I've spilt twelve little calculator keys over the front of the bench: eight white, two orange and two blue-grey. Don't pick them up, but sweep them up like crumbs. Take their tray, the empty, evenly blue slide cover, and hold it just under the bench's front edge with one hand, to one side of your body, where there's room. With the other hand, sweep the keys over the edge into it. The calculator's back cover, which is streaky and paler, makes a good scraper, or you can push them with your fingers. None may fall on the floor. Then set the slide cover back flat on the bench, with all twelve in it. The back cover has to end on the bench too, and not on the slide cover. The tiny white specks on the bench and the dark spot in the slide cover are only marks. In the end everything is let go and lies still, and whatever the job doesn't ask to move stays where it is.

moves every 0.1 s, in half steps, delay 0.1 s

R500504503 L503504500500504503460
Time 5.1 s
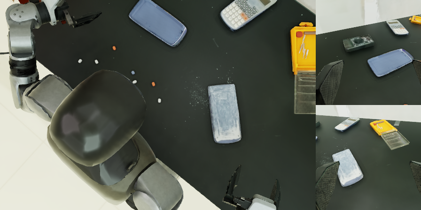C580 R552721252535528589593505463082e497724210 L460720354587525542543498410082e421729298

R498508504497498500500 L507510499497508505460
R498512510496494501500 L513518500496516511460
R496516514493492501500 L517526498495522515471
R493522516493492501500 L523534499494528518484
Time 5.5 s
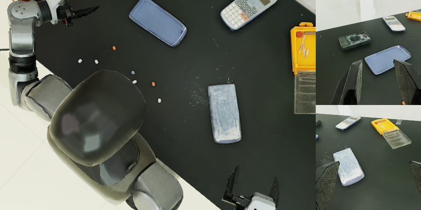C580 R551722253533530590593505464082e497724210 L461722354589529535538498407030e420728300

R493526519493490501500 L527538498494532521495
R491532523490488501500 L528540499495536522500e481466540
R491536526489486502500e506494495 L528542499494536524500e484462543
R489540530487484500500e508494493 L530542495495536522500
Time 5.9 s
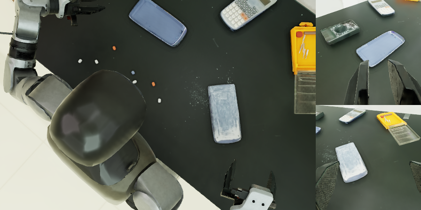C580 R550727257527534590595505470082e498724210 L465729354589543516519499402020e418724306

R489544533486484502500 L531542497497536521500
R487546535484484500500 L527540498500536524500
R487546535484482500500 L524542500501536526500e512466548
R487546535484482500500 L523544499502534524500e516466547
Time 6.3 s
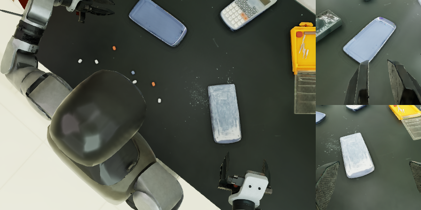C580 R547735262517542589598504479082e500724210 L471736353583556496496498400020e419719314

R487546535484482500500 L526542499503536521500
R487546535486482499500 L528540499504534520500
R488546532486482499500 L523540502507534526500
R488546532485482497500 L520542501509534526500e541478539
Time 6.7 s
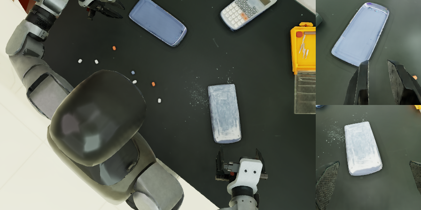C580 R545743267507550586599503490082e503724211 L476744353572567480475498403020e424714322

R487546535485482497500 L521542503510536523500e545478537
R488542532487484498500 L517540501508534522500
R489536528487486498500 L517534501507528518500
R493530522490488498500 L513528502509522516500
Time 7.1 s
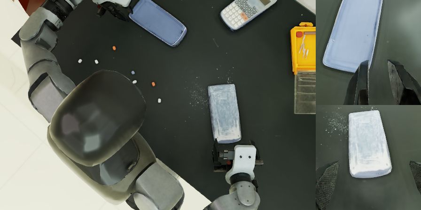C580 R543751273499557582600502499082e507725213 L480751353556577470455497411020e432712328

R496518514493492498500 L508512506508514509500
R496514511496494498500 L508506506507510505500
R498510513497494497500 L511504506505510503500e516484513
R499510514496494495500 L514502507505510503500e517482514
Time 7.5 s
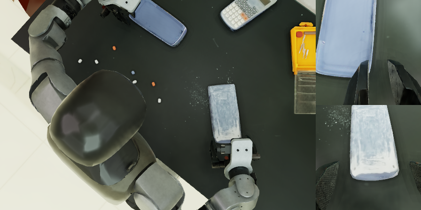C580 R542755275496561579600502504082e509726214 L480755353546582467446496416020e436712329

R499510511496494495500 L514500507504510502500
R499508511496494498500 L512502505504508502500
R499508511497494497500 L514500507506508500500
R499508511497494497500 L512500508507508502500
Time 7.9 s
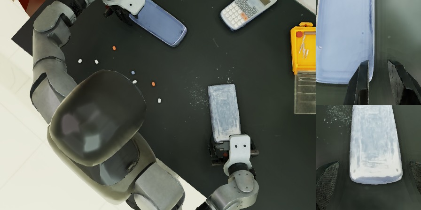C580 R541757276494563578600502507082e510726215 L481757353541584465441495419020e439710331

R499506508 L513496510506506500500
R501500507 L511492509
R502496506 L509490508e502488506
R502494506 L509488508
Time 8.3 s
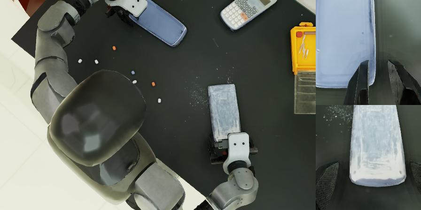C580 R541759277492564577600502509082e510727216 L482759353538586465439495421020e441710331

R502494506 L511486506502498493500
R504494505 L512486508502498493500
R503496503 L509486508503498495500
L505492506
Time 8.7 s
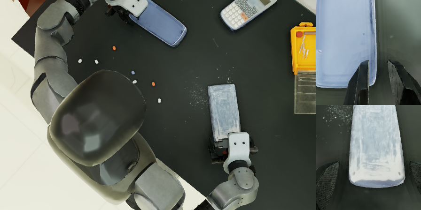C580 R541758277492564577600501509082e511727216 L482758353539585466439496421020e441709332

L504496502
hold
hold
hold
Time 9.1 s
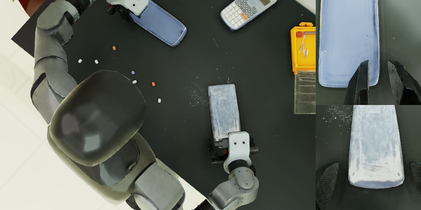C580 R541758277493564577600501509082e511727216 L483757354540585466439497421020e441709332

R503510503 L503508495
R505522509 L508516488
R504532507 L506522489
R500534503 L505524490
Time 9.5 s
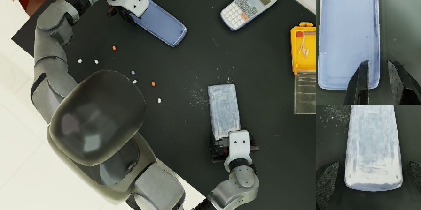C580 R542760278493563577600499510082e511727217 L484758353540585467439498421020e441710332

R499522498 L500518494
R497512500 L496510498
R497508500 L496508498
R497506500 L497506497
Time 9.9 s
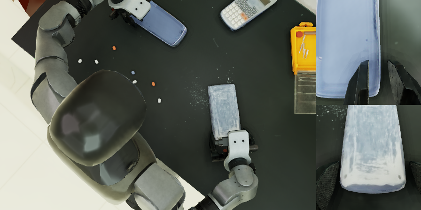C580 R542762279493563577600499510082e511728218 L485760352541585467439498421020e442710331

R496504498498500504479 L497504497500502503480
R496502498498502504479 L497502497498502501480
R497502497498502504487 L497502497498500501493
R497502497500502503487
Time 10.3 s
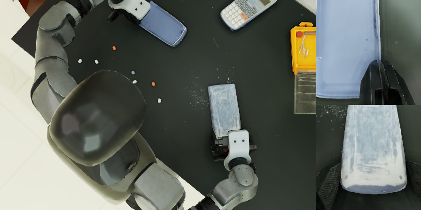C580 R542762279493563577600499509075e511728218 L485760352541585467439498421001e442710331

R497496497498500501487 L499488498
R499488496 L499474498
R500486497 L500468500
R502484499 L502470499e488476508
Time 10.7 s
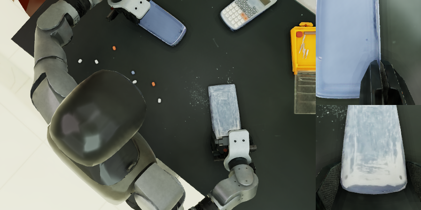C580 R542762279493564576600499509075e511728218 L484758352540586467439498421001e441709332

R500488500 L502482499e492480507
R500492500 L503492497
R499496498 L505500496
L503498500
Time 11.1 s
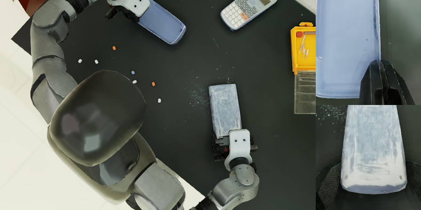C580 R542760279494565576600499509075e512727218 L484755352539586466439497421001e439707332

R497496500 L503498500
R498496501 L503498500
hold
hold
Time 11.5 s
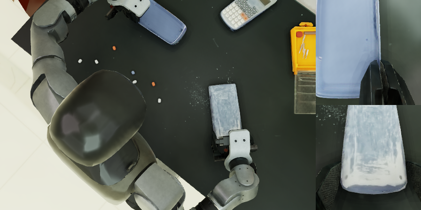C580 R542760279493564576600499509075e511727217 L484755352540585466439497421001e439707332

hold
hold
R492500509500496500490 L488498492
R485500516500490500490 L476500484
R471500533500480500490 L457500468
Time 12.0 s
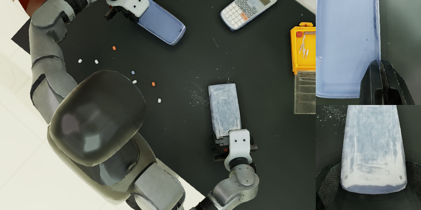C580 R542760279492564577600500510075e512727218 L483755351540585466439497421001e437706332

R461500544500472500490 L448498458500498497500
R468502536499476498490 L460496463
R465506536497476500490 L466492463
R460506542497474500490 L458494460
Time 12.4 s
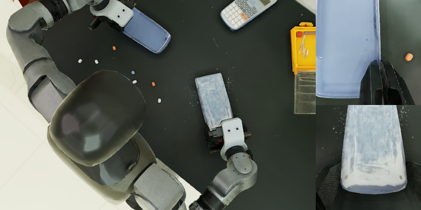C580 R536759285482563576597500524075e515728221 L473756345540586467441496420001e426703328

R458506544497474500490 L450496461500498497500
R457506542497472500490 L456494458
R454506545497470500490 L452494457500500494500
R458506544497472500490 L455496460
